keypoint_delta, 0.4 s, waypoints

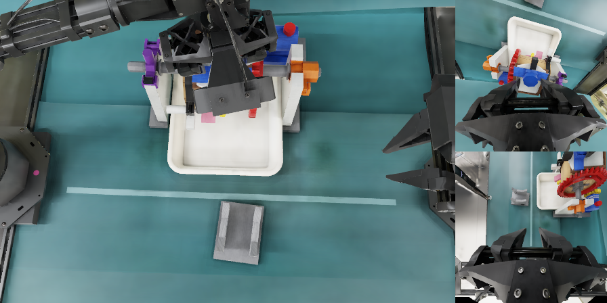R 224 531 151, -57 82 2, 3 -1 100, 32. L -16 541 308, 2 100 9, -98 3 -20, 51. Camera 785, -1 95 30, 100 1 0

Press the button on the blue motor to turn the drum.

R474489511508506542517511475 L485459482506503494511497509
